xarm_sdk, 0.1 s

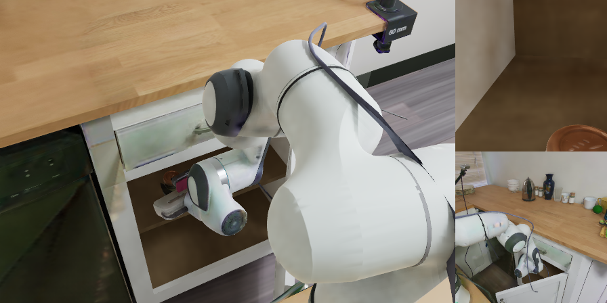R 665 30 -447, 88 15 -45, 17 -99 0, 49. Camera -171 270 595, 61 -30 -73, -45 -89 0
arm.set_servo_cartesian([664.8, 30.5, -446.5, 179.7, -63.3, 9.9])
arm.set_gripper_position(517)

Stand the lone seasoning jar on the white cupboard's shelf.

arm.set_servo_cartesian([668.9, 21.0, -449.2, 180.4, -64.0, 8.6])
arm.set_gripper_position(402)
